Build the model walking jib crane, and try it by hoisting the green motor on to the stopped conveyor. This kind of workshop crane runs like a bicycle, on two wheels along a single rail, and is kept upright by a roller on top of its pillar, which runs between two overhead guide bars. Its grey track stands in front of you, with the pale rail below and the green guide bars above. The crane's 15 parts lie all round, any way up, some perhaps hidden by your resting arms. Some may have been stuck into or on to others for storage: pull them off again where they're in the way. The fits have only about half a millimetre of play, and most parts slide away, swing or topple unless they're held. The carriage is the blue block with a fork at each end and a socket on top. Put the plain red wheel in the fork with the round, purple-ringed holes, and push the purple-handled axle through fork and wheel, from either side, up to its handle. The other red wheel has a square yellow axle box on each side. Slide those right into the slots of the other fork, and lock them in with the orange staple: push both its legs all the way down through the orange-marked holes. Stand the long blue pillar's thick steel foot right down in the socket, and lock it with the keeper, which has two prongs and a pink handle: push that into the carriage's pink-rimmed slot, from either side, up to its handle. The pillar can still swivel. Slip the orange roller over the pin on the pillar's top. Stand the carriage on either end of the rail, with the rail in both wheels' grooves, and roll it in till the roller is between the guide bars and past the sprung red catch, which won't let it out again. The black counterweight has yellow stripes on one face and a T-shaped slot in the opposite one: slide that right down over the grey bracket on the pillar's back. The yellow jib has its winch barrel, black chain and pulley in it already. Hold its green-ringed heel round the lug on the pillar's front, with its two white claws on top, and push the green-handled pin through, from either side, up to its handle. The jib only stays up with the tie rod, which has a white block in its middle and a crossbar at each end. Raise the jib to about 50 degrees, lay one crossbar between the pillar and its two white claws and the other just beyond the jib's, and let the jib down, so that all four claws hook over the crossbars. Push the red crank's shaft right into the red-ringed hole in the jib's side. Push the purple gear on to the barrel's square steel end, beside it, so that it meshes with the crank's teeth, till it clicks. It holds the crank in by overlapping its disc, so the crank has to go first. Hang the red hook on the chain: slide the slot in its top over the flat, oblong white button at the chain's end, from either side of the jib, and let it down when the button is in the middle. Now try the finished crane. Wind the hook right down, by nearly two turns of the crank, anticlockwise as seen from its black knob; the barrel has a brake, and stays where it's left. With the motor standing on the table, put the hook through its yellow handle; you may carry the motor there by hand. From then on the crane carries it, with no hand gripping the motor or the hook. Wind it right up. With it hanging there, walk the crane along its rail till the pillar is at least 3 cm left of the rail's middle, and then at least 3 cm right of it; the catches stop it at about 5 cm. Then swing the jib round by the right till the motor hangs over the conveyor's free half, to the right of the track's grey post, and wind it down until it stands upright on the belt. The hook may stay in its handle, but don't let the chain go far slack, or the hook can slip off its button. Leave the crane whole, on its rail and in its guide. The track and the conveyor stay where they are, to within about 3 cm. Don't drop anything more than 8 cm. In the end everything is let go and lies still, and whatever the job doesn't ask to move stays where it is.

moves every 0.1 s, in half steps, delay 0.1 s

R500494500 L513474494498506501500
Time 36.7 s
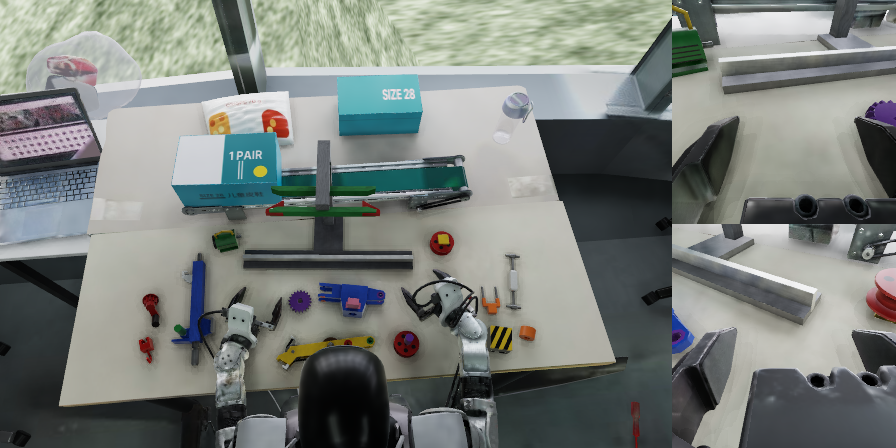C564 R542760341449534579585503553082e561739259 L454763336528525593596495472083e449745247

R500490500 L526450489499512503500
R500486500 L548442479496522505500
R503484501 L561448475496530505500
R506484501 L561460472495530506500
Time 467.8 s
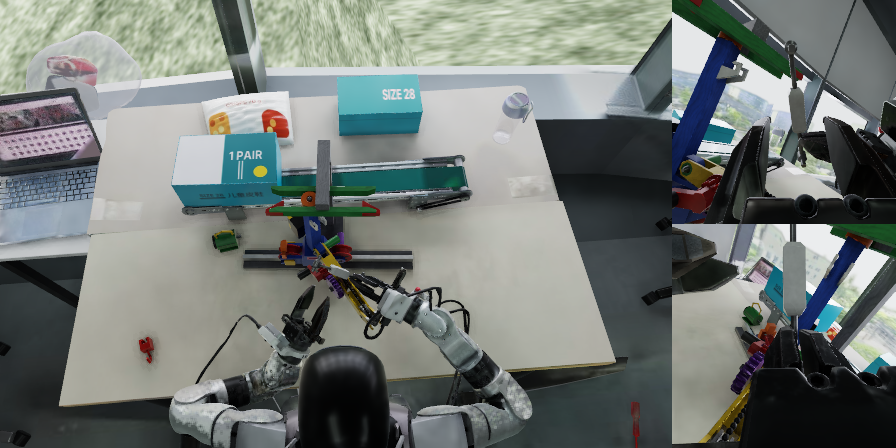C564 R504717328415504552546457578004e572727271 L490711320545451575567463436036e431729270

R479492498507492503496 L505486514497502492500
R481492496507492503496 L505488514497502495500
R482492498506492501496 L504486512498500494500
R481492496507492500496 L505488514498500494500
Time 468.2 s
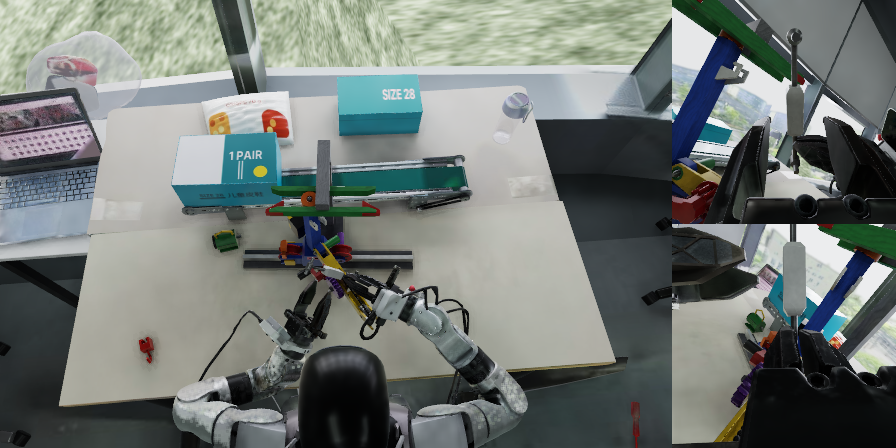C564 R500716328412502548542454578004e570728273 L491709322543451576564458436036e433730271

R483492497506494501496 L504488512498500494500
R488496496504496502496 L501492509
R493496497 L498496504
R496496498
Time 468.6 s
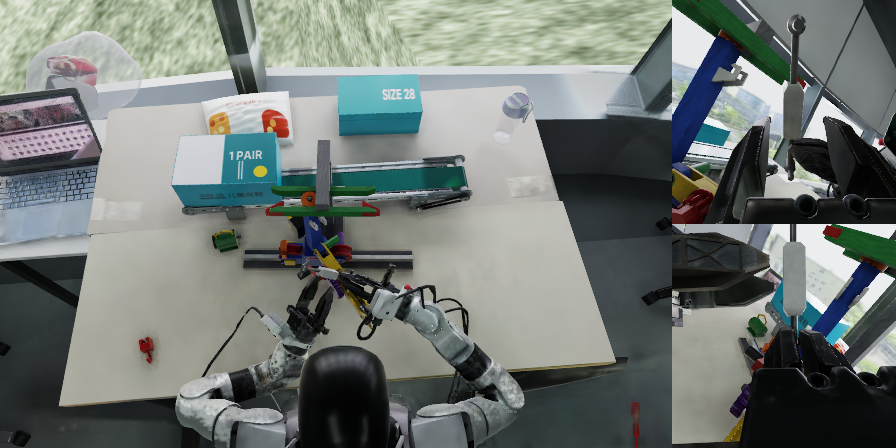C564 R498715328411501547540452578004e569728274 L491708324542451576563456436036e433730273

R496496498 L498496501
R496496498
R496496498
R496496498 L500496500
R496496498 L500496500
R496496498 L500496500
hold
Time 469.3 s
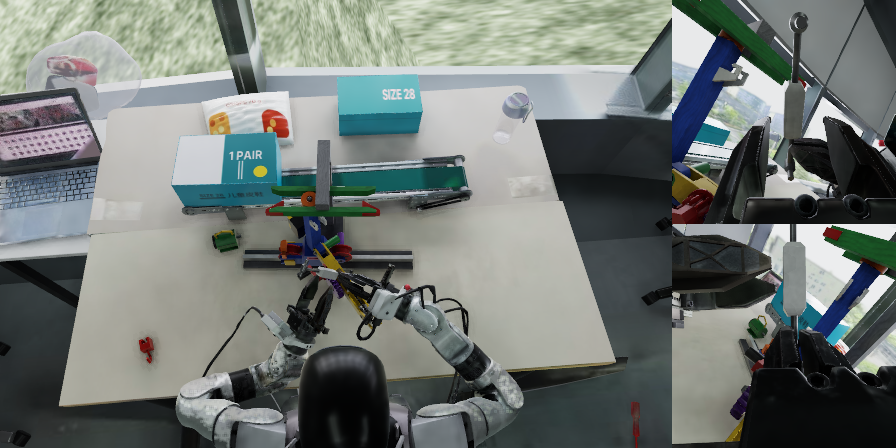C564 R498715328411500546540452578004e569728275 L491708324542451576563456436036e433730273

hold
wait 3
L502494510
L506490520499502503500
L506490523
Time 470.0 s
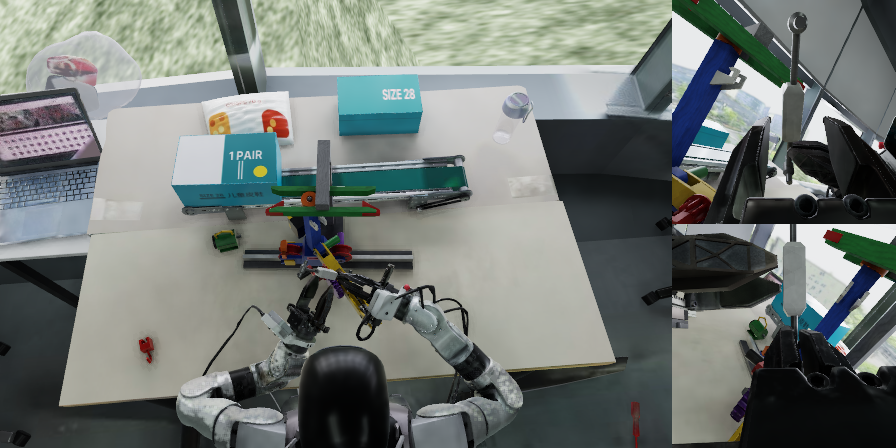C564 R498715328411500546540452578004e569728275 L492707325542450575563456435036e434730274

L505496521
L504498519
L504496517
L504496517
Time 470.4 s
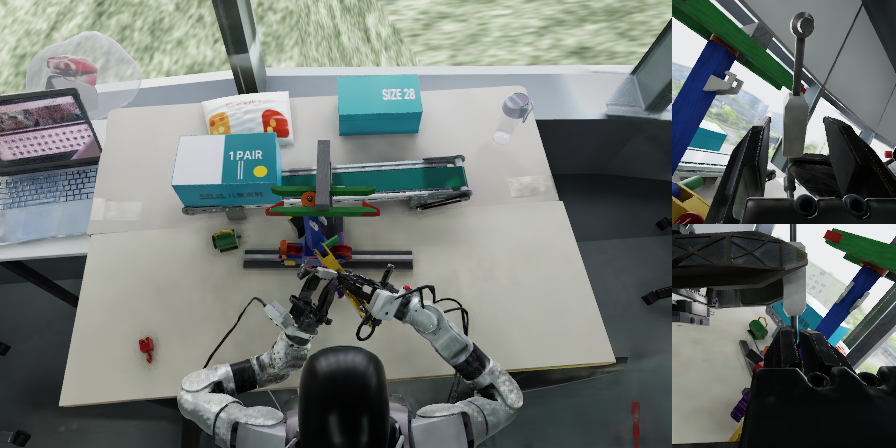C564 R498715328411500546540452578004e569728275 L493705328543451575562456435036e434728276

L504496517
L503498515
L502500513
L498500508499498503464
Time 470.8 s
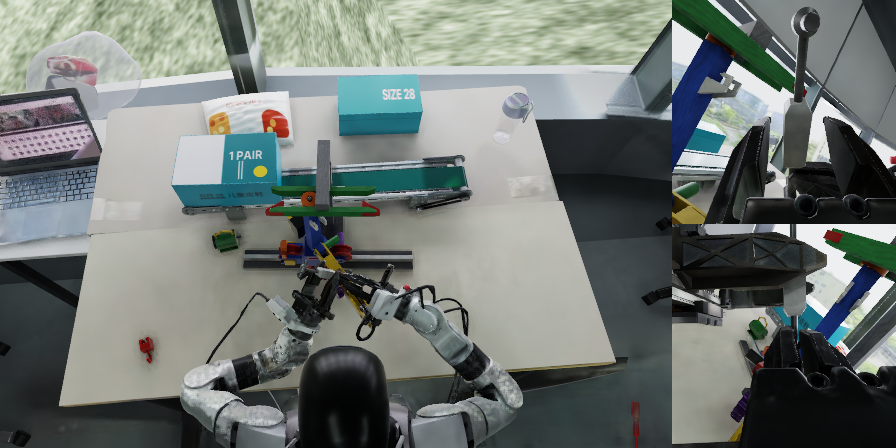C564 R498715328411500546540452578004e569728275 L494704330544451575562456435036e435728278

L497500507501498502464
L498500504501498502480
L504498499503500501486
L503498498503500501486
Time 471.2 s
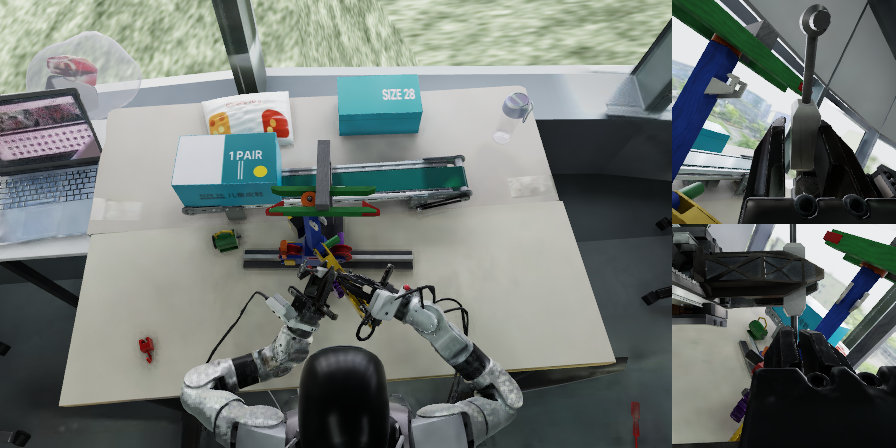C564 R498715328411500546540452578004e569728275 L494704331542452577564456437015e435728278

L503498498503502501486
hold
hold
hold
hold
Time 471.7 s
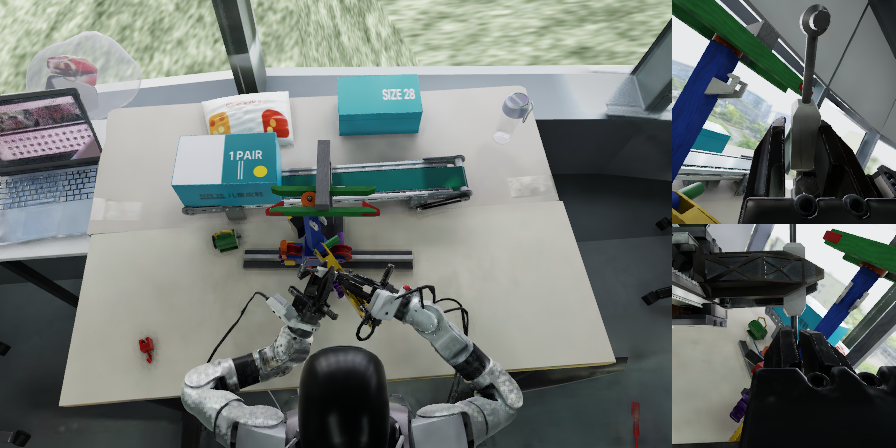C564 R498715328411500546540452578004e569728275 L494704331542452577564456437015e435728278

L503498498
hold
hold
hold
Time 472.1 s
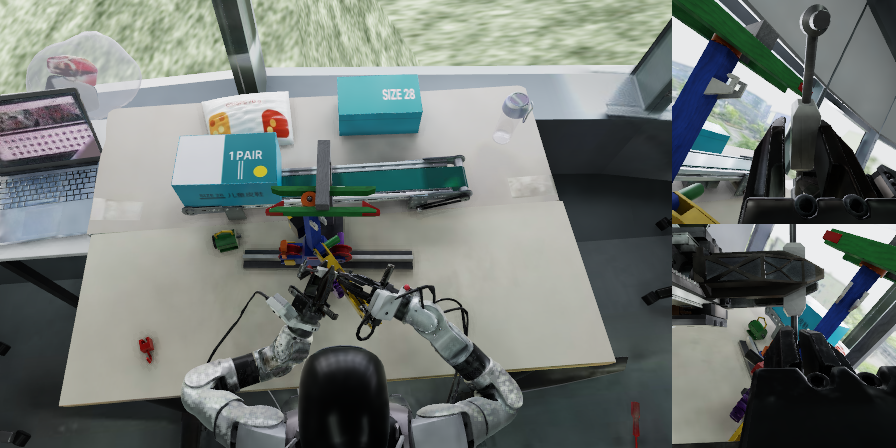C564 R498715328411500546540452578004e569728275 L494704331542451576564456437015e435728278

hold
R500502500500500500518
R500502500500500500518
R501500502500500500512
L495502503
L497500502
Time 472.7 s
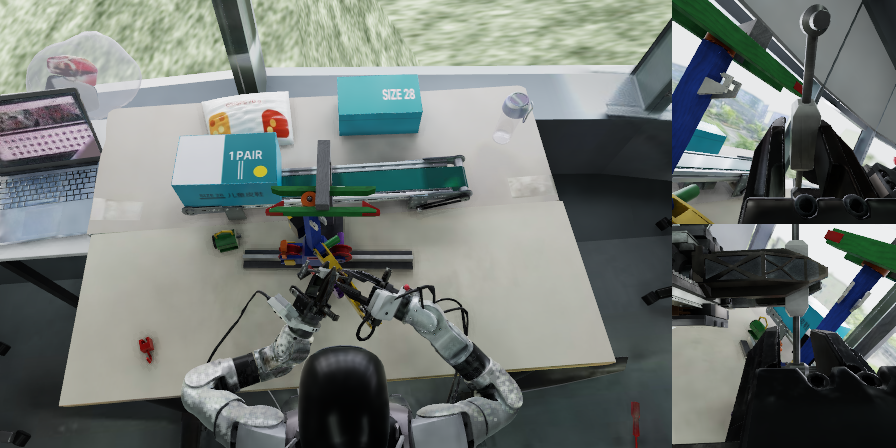C564 R498715328411500545540452578021e569728275 L494704330544451575563457435015e435728279

hold
hold
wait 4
R511500495 L500498500507498514490
R522500490 L500494500517496527490
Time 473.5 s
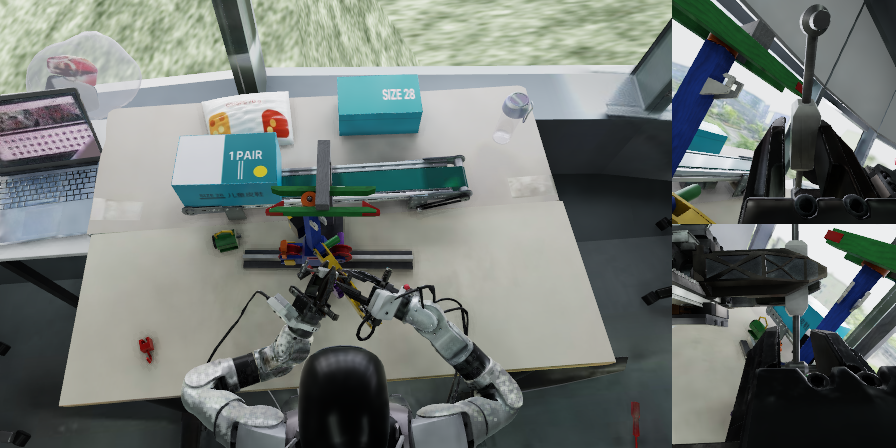C564 R498715328411500546540452578021e569728274 L494704331543451575564457436015e435728279

R535496480 L503494501523496537490
R539488473501500504500 L501494502525496539490
R536472471498504511500 L499496503525494539490
R531458471497508517500 L498496504525494539490
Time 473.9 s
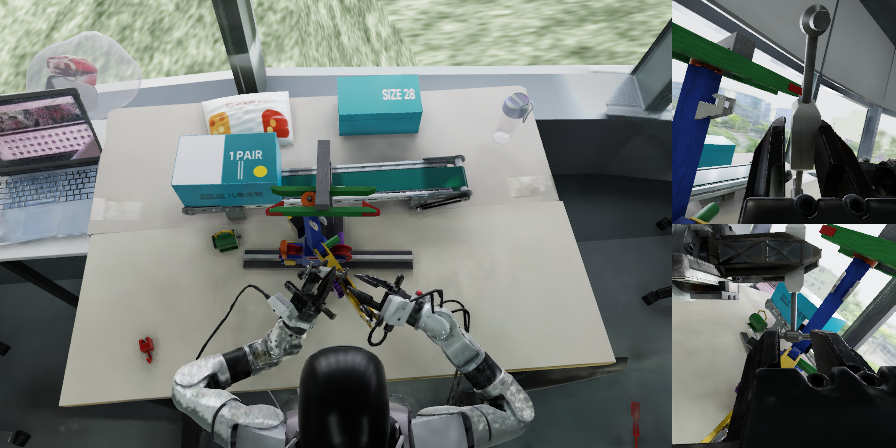C564 R505715324412500548542453578021e573726268 L494702330554451569572483432015e432722279

R522454475496510522500 L501494504525494539490
R515458480493510522500 L499494506525492539490
R510470483493510522500 L497494507525492539490
R510482483492512520500 L496496508525492539490
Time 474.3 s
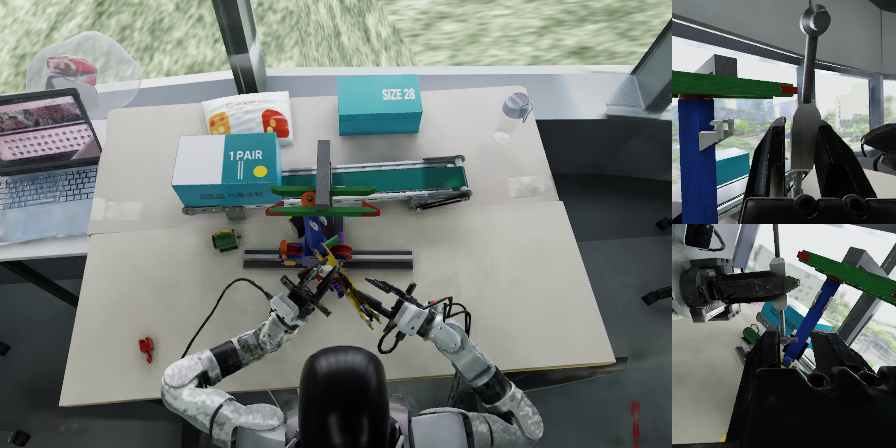C564 R508708321415491553551459576021e575726262 L495701330562454563574507433015e429717279

R511500485492512520500 L496494508525492539490
R510508483492512520500 L496494508525492539490
R510518483495512521500 L496494508525492539490
R507528483494510519500 L496494508525492539490
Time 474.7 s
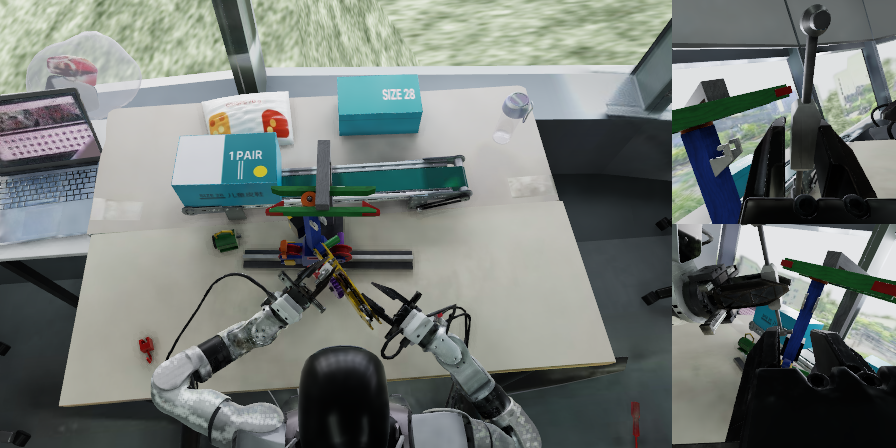C564 R510708319422484560562470573021e573728256 L495700330571460558570535438015e427711278

R506538481495510518500e480516450 L494494509525492539490
R507548483494510519500e477514450 L492494510525492536490
R505556482494510519529 L492492510525492536490
R505560482494508519529 L491492511526492538490
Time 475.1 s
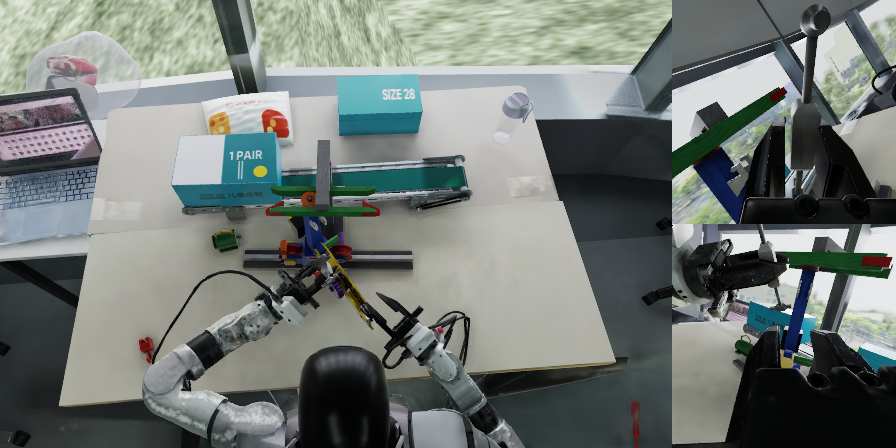C564 R513716316430476567571482568034e568732246 L496699329579470553558562447015e425706277

R502566482494506516516 L491492511526490538490
R501568480495504513500 L491492511525490536490
R499570481495504513500 L490492514523490537490
R497570482495502511500 L491490511525492536490
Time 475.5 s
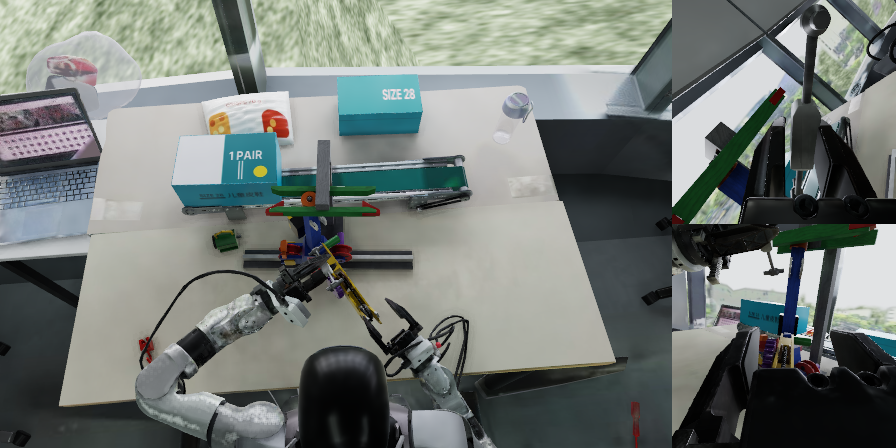C564 R514726315436472571576489564050e562735241 L496698330583480551545579458015e425702275

R497570482494502512500 L491490511525490536490e496488491
R496566483494502512500 L491490511524490535490
R494546485496502508500 L489488512518492522490
R489540488497500507500 L490488514516492520490
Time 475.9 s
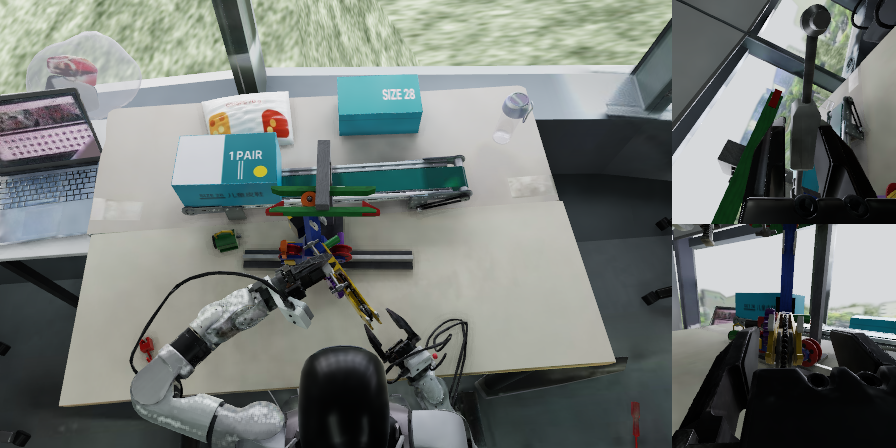C564 R516738314441469575579496561050e556739240 L496697330586492551525593472015e424699274

R487536492497500507500 L490488514516492520490
R487536495496500508500 L490488514516492520490
R487526492495498506500 L490490514512492514490
R485514493496496505500 L495490518508492509490
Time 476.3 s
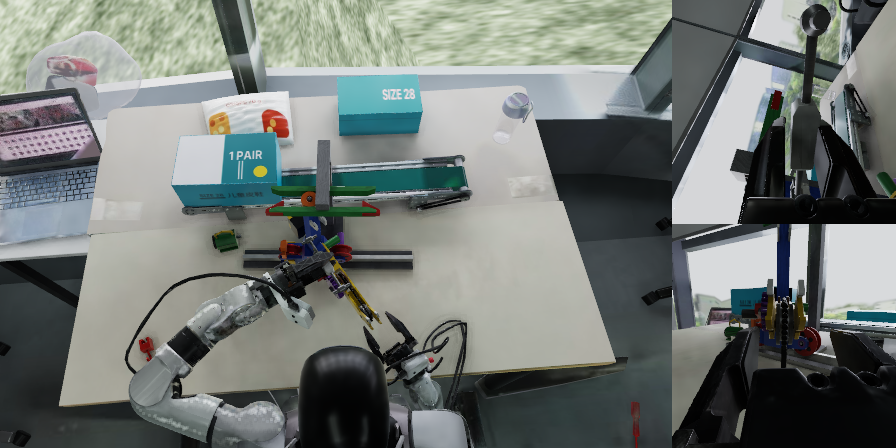C564 R515742314443468576581498559050e553741241 L496696330586497551515597480015e424698274

R483504497 L499490520507492507490
R483502500 L504490519506494505490
R483502500 L505492521506494505490
R481504501 L505490521506494505490
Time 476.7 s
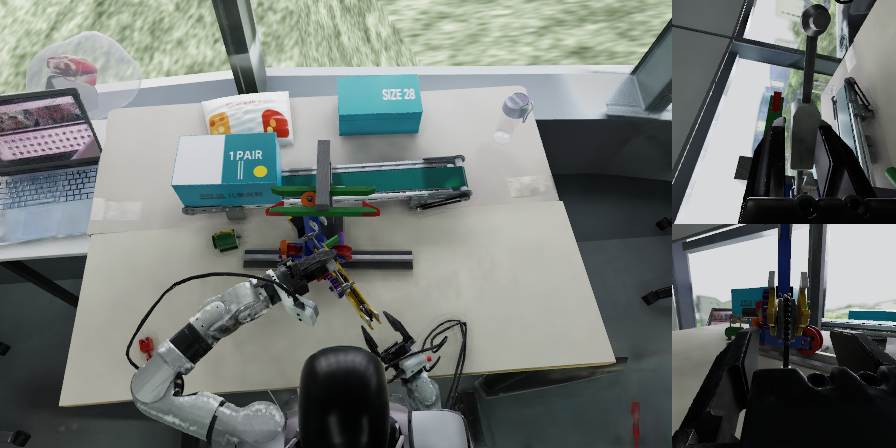C564 R514743315443467576580499560050e552741242 L498696331586500552509598484015e425698276

R483504500 L502490520505494504490
R483504497 L495492518502494503490
R487504495 L491494516500494500490
R487504492 L490492514501492497490
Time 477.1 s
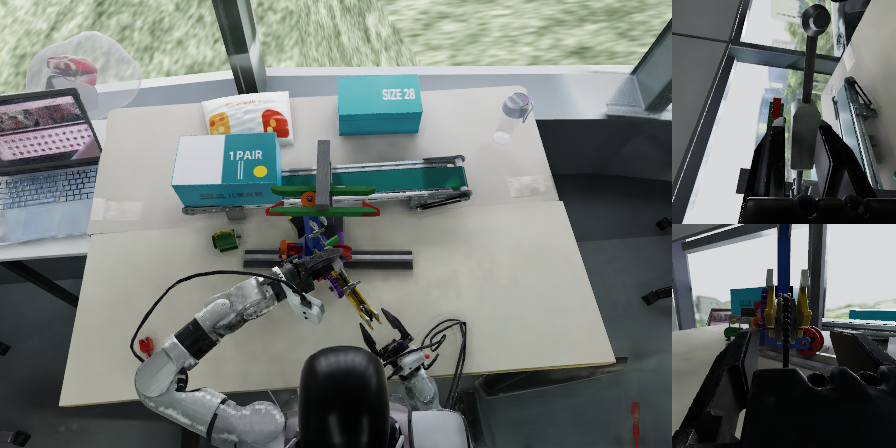C564 R513743316443467576580499560050e552742243 L500696332586502551506599486015e426698278

R487502492 L490492514501494497490
R487502492 L492492513501494497490
R487502492 L492492510
R489502491 L492492510
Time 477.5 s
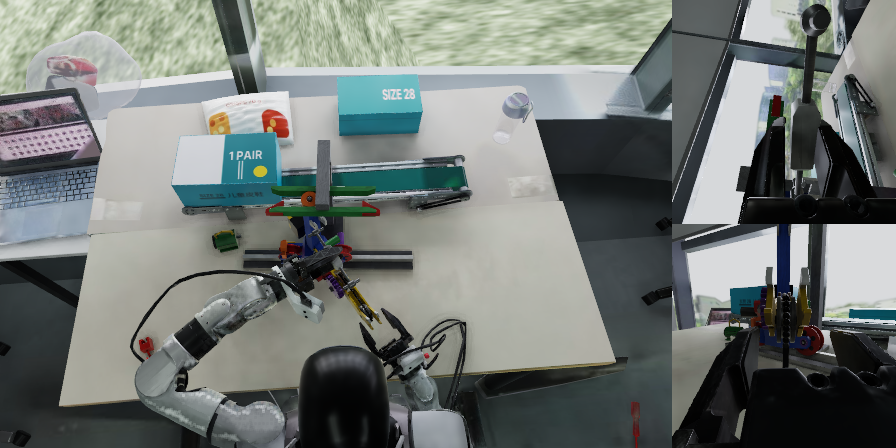C564 R513743316443468576580499560050e552742243 L500696333585502552506599486015e426698278

R489502491 L491492511
R489502491 L491492511
R489502491 L492492510
R489502491 L492492510
R490502492 L492492510
R494500495 L491492511
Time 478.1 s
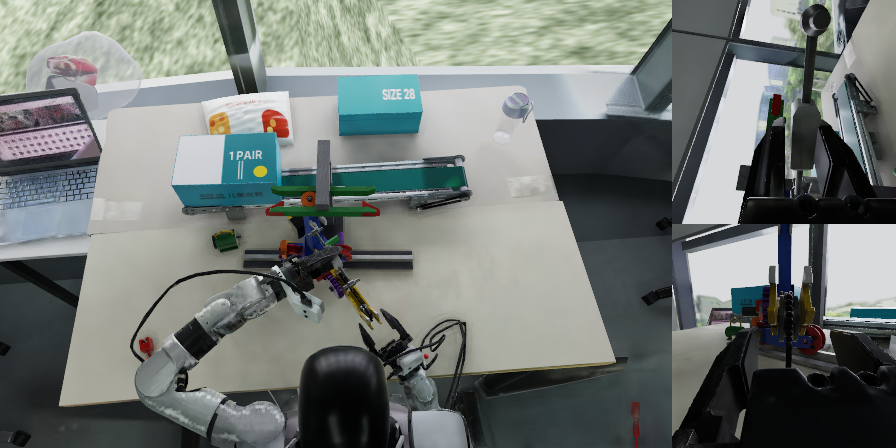C564 R513743316443468576580500560050e552742243 L500696333585502552506599486015e426698278

R496498498 L492492510
R498498497 L492492510
L492492510
L491492511
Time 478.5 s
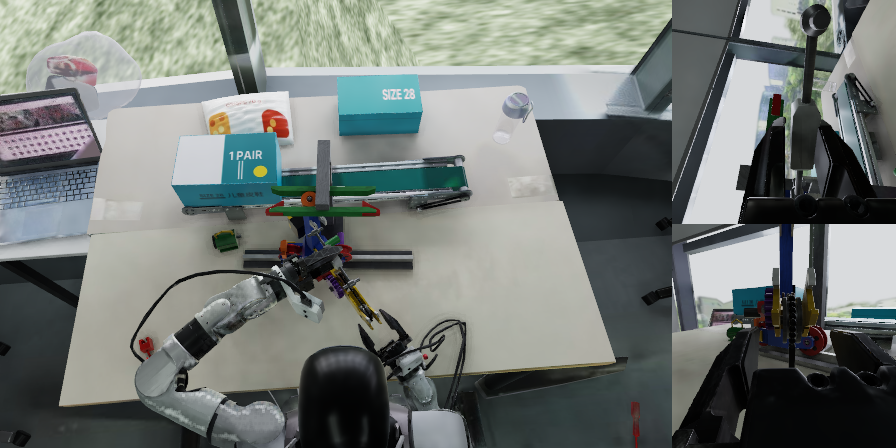C564 R513743316443468576580500560050e551742243 L500696333585502552506599486015e426698278

L491492511
L492492510
L492492510
L492492510
L491492511
L492492510
L492492510
L492492510
R491494508497502499500 L492492510
R484490516496504501500 L492492510
R485488517 L491492511
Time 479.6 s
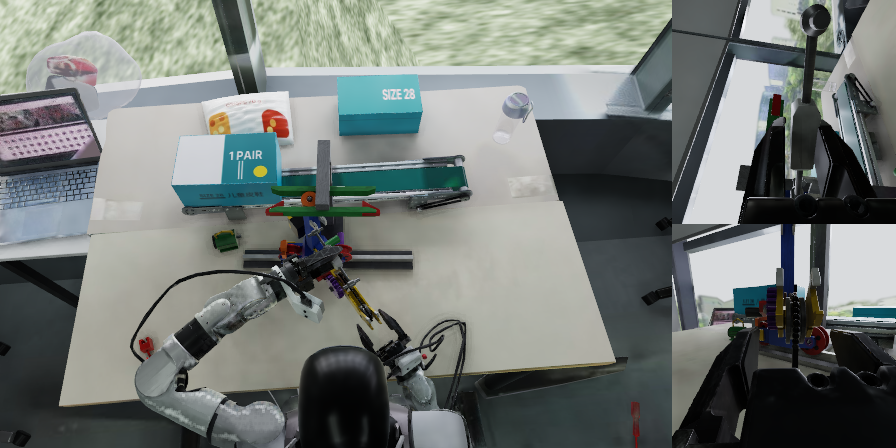C564 R512743316443469576580501560050e551742243 L500696333585502552506599486015e426698278

R487490516 L491492511
R489490515 L492492510
R490490517 L492492510
R490492517 L492492510
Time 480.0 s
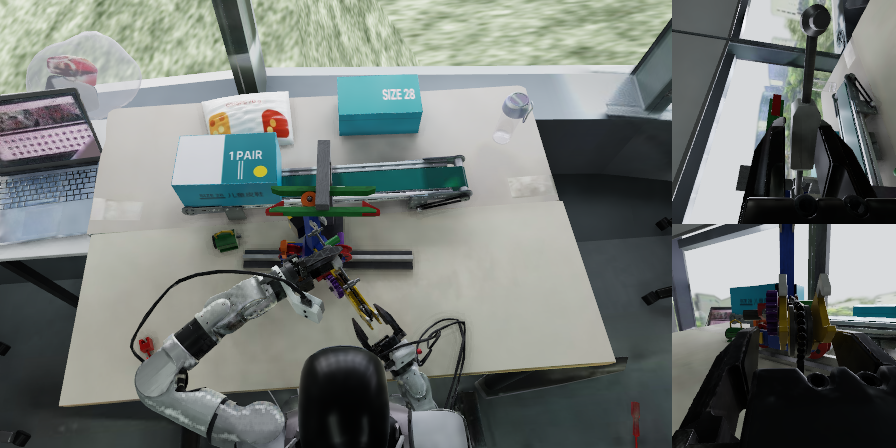C564 R509741319444470577580502559050e550743244 L500696333585502552506599486015e426698278

R490492514 L492492510
R491494511 L492492510
R492494510 L492492510
R496494508500500500460 L491492511
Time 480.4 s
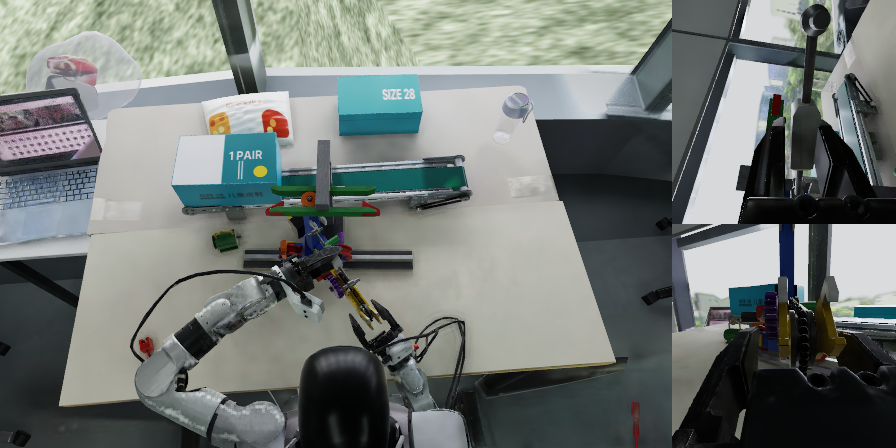C564 R508741320444470577581502559050e550743245 L500696333585502552506599486015e426698278

R498494504500500500460 L491492511
R499494503501500502464 L492492510
R498494501501500502473 L492492510
R498496501501500502473 L492492510
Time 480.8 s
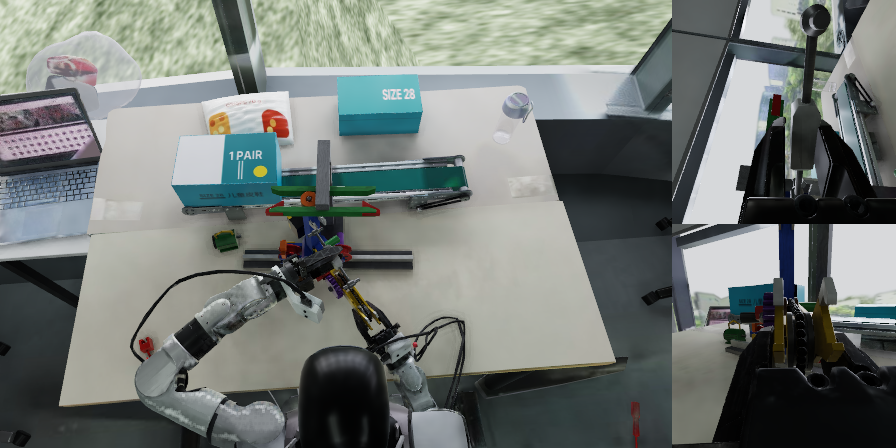C564 R508741321444471577581502559028e550743246 L500696333585502552506599486015e426698278

R499496503501500502473 L492492510
R501496502 L492492510
R501496502 L491492511
R501496502 L491492511
R499496503 L492492510
R499496503 L492492510
R500496500 L492492510
R500496500 L491492511
R500496500 L492492510
R501496502 L491492511
R501496502 L492492510
R500496500 L492492510
R500496500 L492492510
R498496501 L491492511
R500496500 L491492511
R500496500 L492492510
R501496502 L492492510
R500496500 L492492510
R500496500 L492492510
R498496501 L492492510
R500496500 L491492511
R500496500 L491492511
R500496500 L492492510
R498496501 L492492510
R498496501 L492492510
R500496500 L491492511
R500476500501500497506 L492492510
R501456497501500494500 L492492510
R499438498 L492492510
R496434501 L491492511
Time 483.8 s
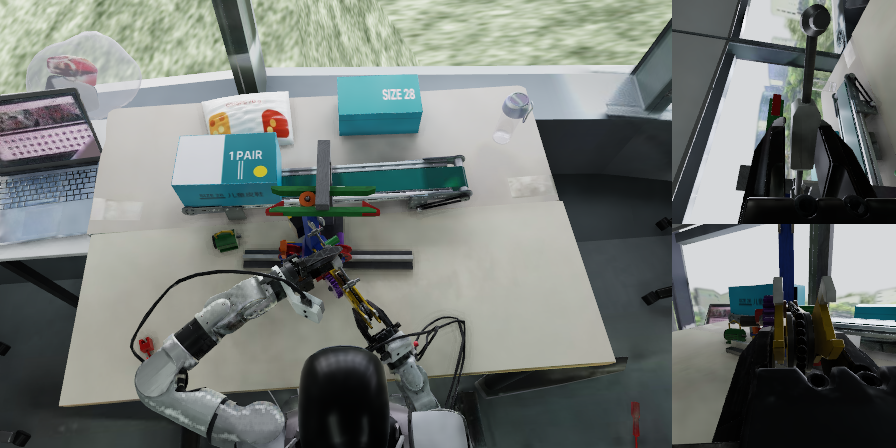C564 R508737321443473578581501559028e551742245 L500696333585502552506599486015e426698278

R495434503 L491492511
R496434505503502501500 L493492507
R494432509 L493492507
R494430512505504504500 L493492507
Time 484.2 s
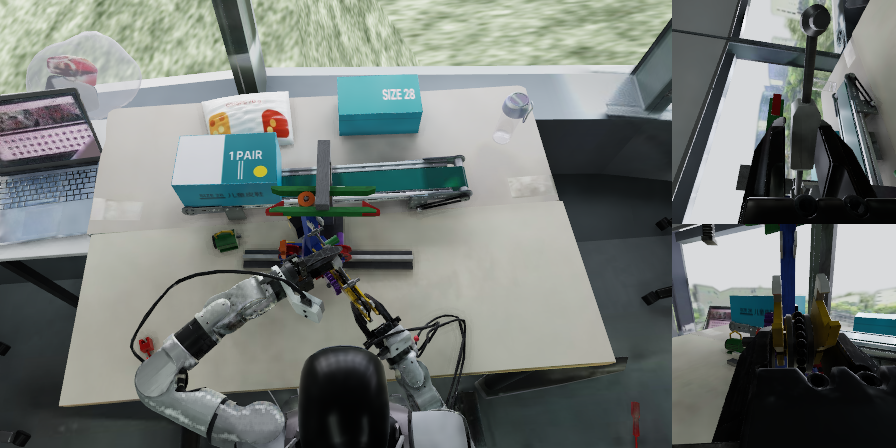C564 R506728321443474578581500559028e554742245 L500696333585502552506599486015e426698278

R493434515502504503500 L493492507
R491436516 L493492507
R489436520 L493492507
R490438521502502503500 L493492507
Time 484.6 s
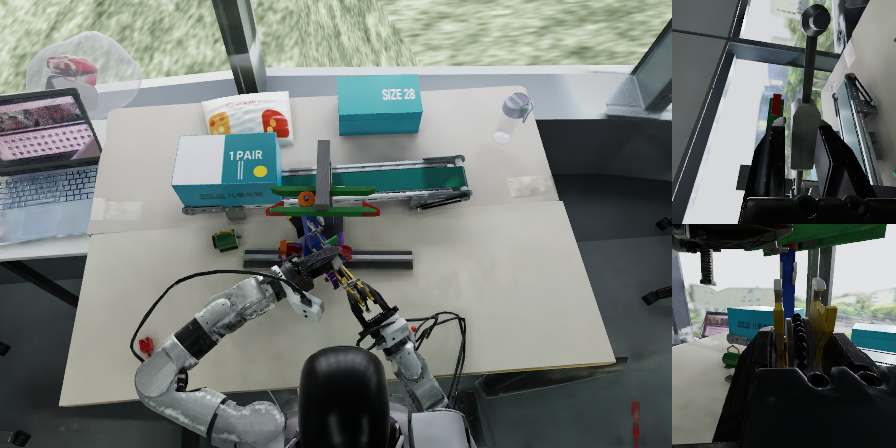C564 R504716325444474579582499558028e553743253 L500696333585502552506599486015e426698278

R487442524 L495492506
R487446524502504503500 L496496505
R485448527 L498498504
R484448530
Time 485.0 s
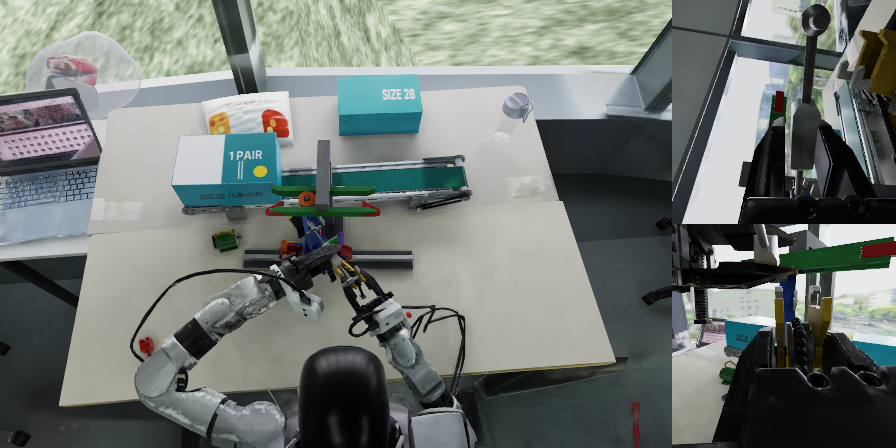C564 R501709329445474579582499557028e551744262 L499695334585502553507599486015e426698278

R492464520
R500480510
R504488502
R503488501
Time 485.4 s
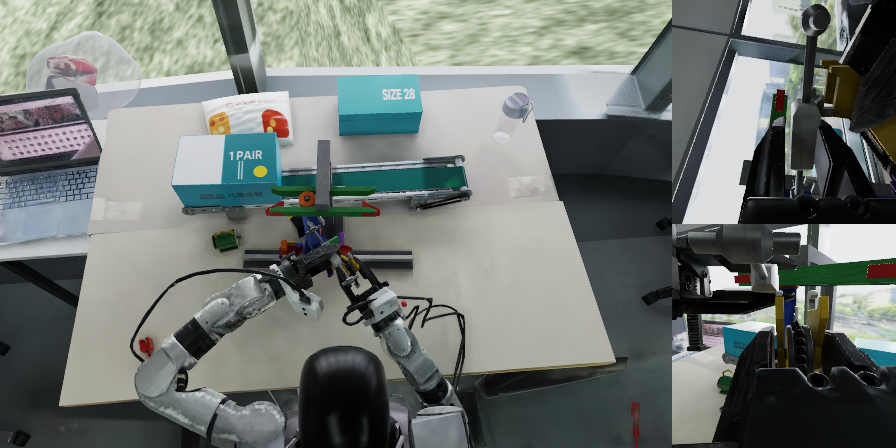C564 R499705332445474580583499556028e548743269 L499695334584502554507599486015e426698278

R503488501
R503488501
R503488501
R503488501
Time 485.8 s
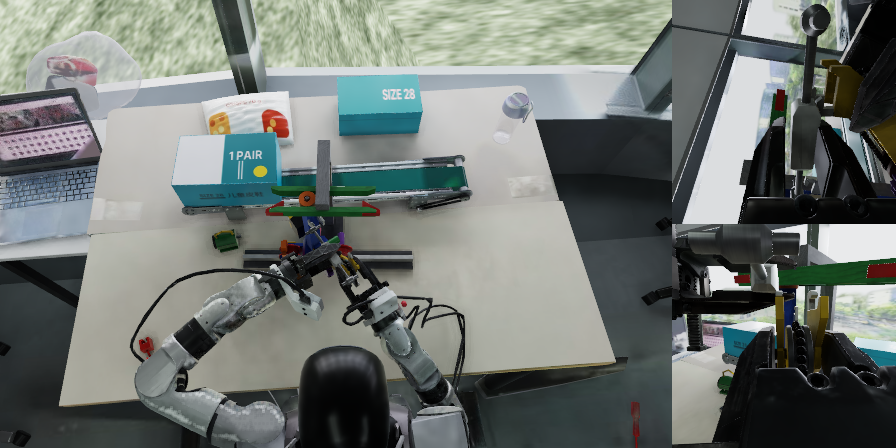C564 R499705332446474580583499556028e548743269 L499695334584501554507599486015e426698278

R503488501
R503488501
R503490501
R500492500
R499492498
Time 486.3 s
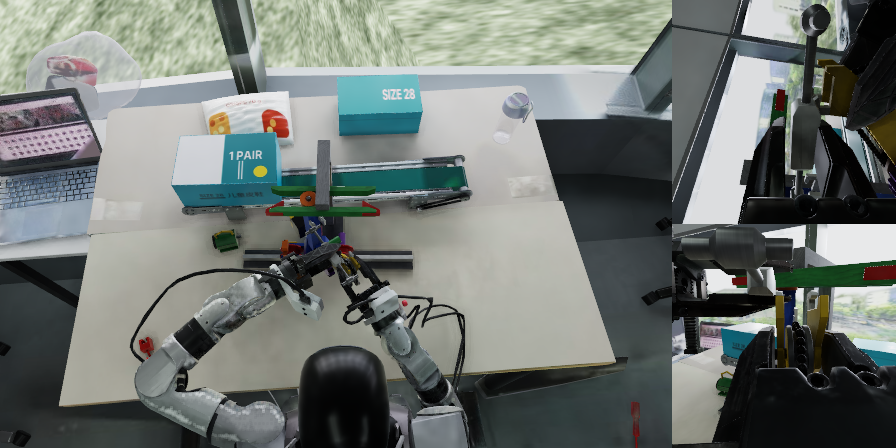C564 R500704332446474580583500556028e548743269 L499695334584501554507599487015e426698278

R499492498
R499492498
R499492498
R499494498
R499494498
R499494498
R501494497
R501494497
R499496498
R499494498
R499496498
R499496498
R502498499502500503500 L500500507
R504502499501500504500 L503500515
R507504495502500506500 L505502521500498500490
R504506492506500505500 L503504522
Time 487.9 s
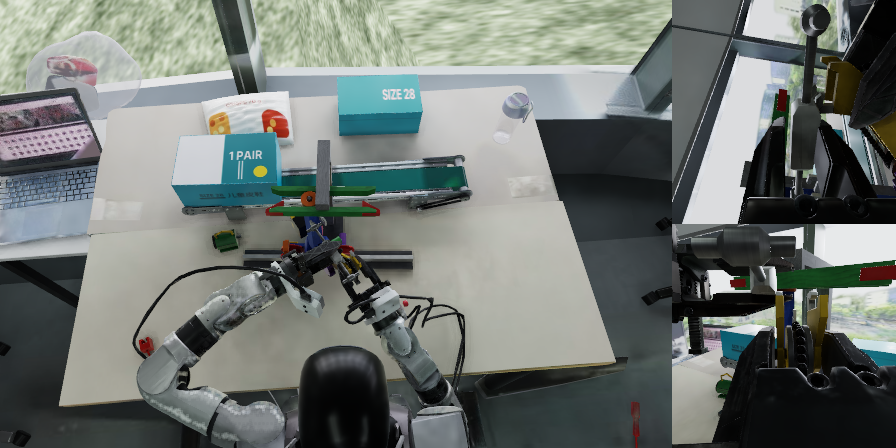C564 R500704332447472580583501555028e548743268 L500695335585501553508599487015e427699279

R503504493505500504500 L500506517
R499502496 L499506516500496500490
L500504514
L502504513
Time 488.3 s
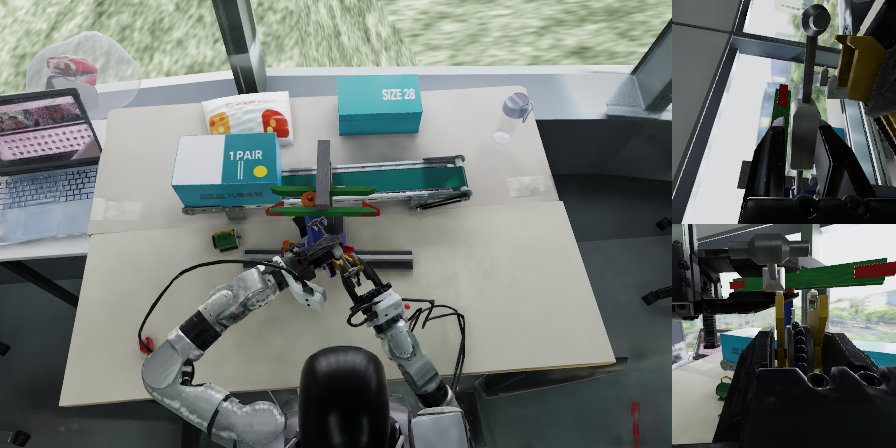C564 R501705332448470580584502555028e548744266 L500695338584500554508599487015e428699282

L501504516
Re511496502 L501504516500496500490
Re512496504 L502502513
L500502510
